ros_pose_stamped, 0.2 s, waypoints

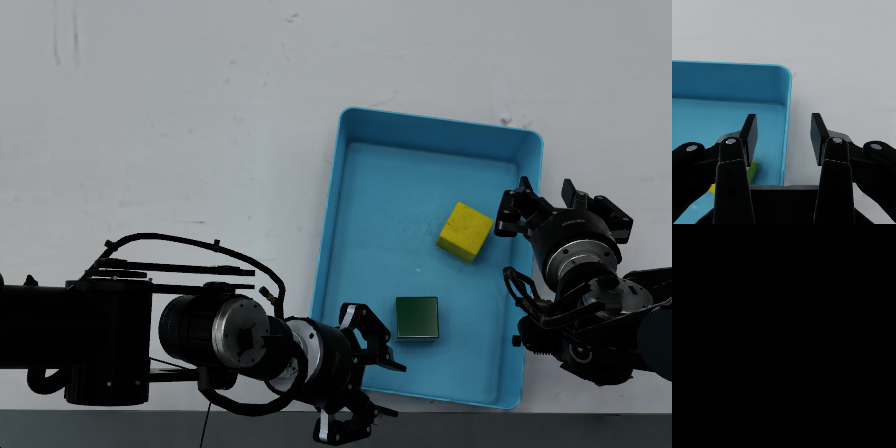R 417 -192 134, 68 -1 -73, -7 -100 -5, 45. L 204 -14 134, -14 -60 -79, 97 -23 0, 44. Camera 144 42 1056, 25 0 -97, -1 -100 0
right_pose: {position: {x: 0.4174, y: -0.1918, z: 0.1343}, orientation: {x: -0.929, y: 0.042, z: -0.368, w: 0.012}}
right_gripper: {position: 0.0451}
left_pose: {position: {x: 0.2037, y: -0.0141, z: 0.1344}, orientation: {x: 0.742, y: 0.586, z: -0.255, w: 0.201}}
left_gripper: {position: 0.0438}

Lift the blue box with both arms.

right_pose: {position: {x: 0.4176, y: -0.1914, z: 0.1197}, orientation: {x: -0.929, y: 0.042, z: -0.368, w: 0.012}}
right_gripper: {position: 0.0446}
left_pose: {position: {x: 0.2036, y: -0.0150, z: 0.1199}, orientation: {x: 0.743, y: 0.586, z: -0.255, w: 0.201}}
left_gripper: {position: 0.0439}
